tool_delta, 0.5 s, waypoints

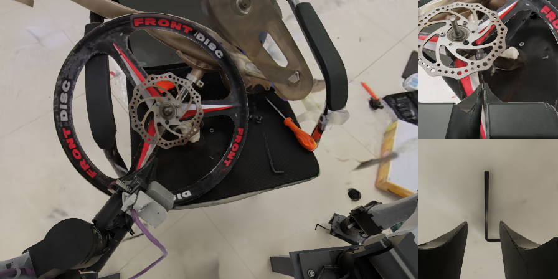R 544 1018 92, 19 97 -12, -46 -2 -89, 38. L -89 458 163, 50 5 86, 73 52 -45, 2. Camera 1044, 4 90 42, 100 -5 0

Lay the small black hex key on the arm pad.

R498498513500500500501 L500500501500500500499
